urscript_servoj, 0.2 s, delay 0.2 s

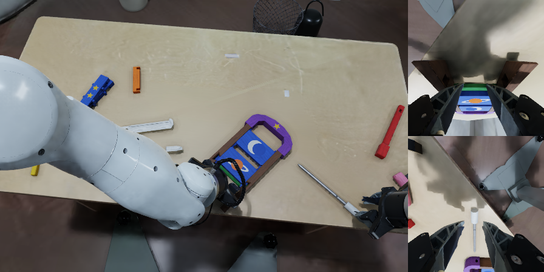R joints 1 -8 -29 -90 -141 -28 -44, 373 -403 54, 15 19 -97, -80 59 -1, 35. L joints -12 -94 56 -99 37 11 -28, 401 -82 18, 43 -30 -85, 58 81 0, 43. Camera 181 -62 745, 41 7 -91, 17 -99 0
servoj([0.0151, -0.1468, -0.5110, -1.5780, -2.4678, -0.4932, -0.7760]) # right
rq_move(142) # right
servoj([-0.2145, -1.6403, 0.9715, -1.7243, 0.6388, 0.1925, -0.4832]) # left
rq_move(114) # left

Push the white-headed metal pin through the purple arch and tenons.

servoj([-0.0344, -0.1889, -0.5290, -1.5421, -2.4317, -0.4476, -0.7184]) # right
rq_move(139) # right
rq_move(110) # left
